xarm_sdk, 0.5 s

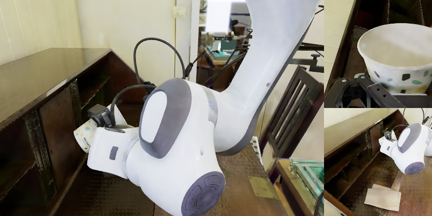R 628 -78 159, 64 -75 -17, -35 -9 -93, 75. Camera 443 396 428, 7 -91 -41, -100 -8 0
arm.set_servo_cartesian([627.6, -77.9, 159.0, -100.1, -18.6, -136.0])
arm.set_gripper_position(722)

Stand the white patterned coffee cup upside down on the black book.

arm.set_servo_cartesian([606.3, -135.0, 164.2, -95.9, 20.9, -156.1])
arm.set_gripper_position(720)
